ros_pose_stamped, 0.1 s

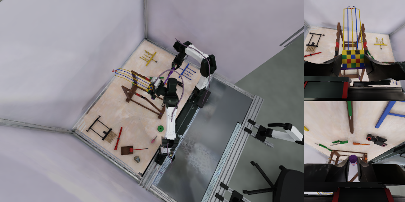R 305 -346 139, 10 30 -95, -99 -3 -12, 24. L 330 -13 357, 94 0 -35, 3 -100 8, 72. Camera 128 300 1298, 15 -24 -96, -84 -54 1
right_pose: {position: {x: 0.3053, y: -0.3455, z: 0.1390}, orientation: {x: -0.715, y: 0.680, z: 0.066, w: 0.144}}
right_gripper: {position: 0.0239}
left_pose: {position: {x: 0.3296, y: -0.0126, z: 0.3568}, orientation: {x: 0.821, y: 0.035, z: 0.569, w: 0.023}}
left_gripper: {position: 0.0722}

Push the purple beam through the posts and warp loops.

right_pose: {position: {x: 0.2579, y: -0.3424, z: 0.1316}, orientation: {x: -0.722, y: 0.675, z: 0.105, w: 0.107}}
right_gripper: {position: 0.0000}
left_pose: {position: {x: 0.3288, y: -0.0134, z: 0.3577}, orientation: {x: 0.820, y: 0.032, z: 0.572, w: 0.011}}
left_gripper: {position: 0.0311}
